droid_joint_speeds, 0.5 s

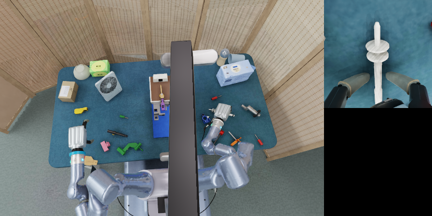R joints 22 -115 31 -70 134 -81 111, 401 -385 10, 16 -28 -95, 91 -34 26, 24, tips 3 75 131, 5 123 138, -7 87 84, -25 86 81, -44 91 80. L joints 55 -112 -82 -116 24 -24 114, 281 381 214, 46 -24 -85, 89 14 44, 93, tips -1 41 137, -2 150 145, 11 83 87, 29 84 82, 48 90 80. Camera -38 22 1253, 37 -2 -93, -8 -100 -1

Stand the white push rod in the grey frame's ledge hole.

[0.03, 0.01, -0.06, 0.02, 0.03, -0.03, 0.07, 1.00, -0.001, 0.013, -0.005, 0.001, -0.014, -0.006, 0.000, 0.000, 0.000, 0.000, 0.000, 0.000, 0.000, 0.000, 0.000, 0.00, 0.00, 0.00, 0.00, 0.00, 0.00, 0.00, 0.00, 0.000, 0.000, 0.000, 0.000, 0.000, 0.000, 0.000, 0.000, 0.000, 0.000, 0.000, 0.000, 0.000, 0.000, 0.000]
